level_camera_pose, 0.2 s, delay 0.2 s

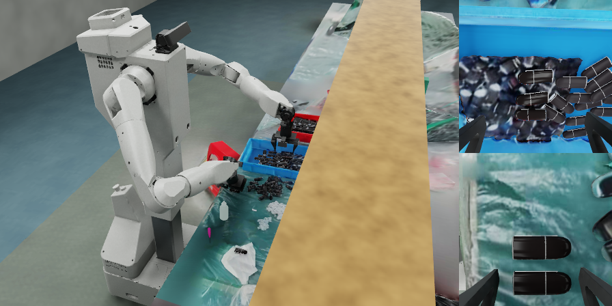R 25 1289 1580, 14 92 38, 94 1 -35, 72. L 279 1191 1764, -1 100 -4, -96 0 27, 89. Camera 1307, 0 56 83, 100 0 0
R506822645514592538594501465072 L570798691499600496404500527089

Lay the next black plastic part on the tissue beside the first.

R507823644514592538593501464018 L570798691499600496404500527090
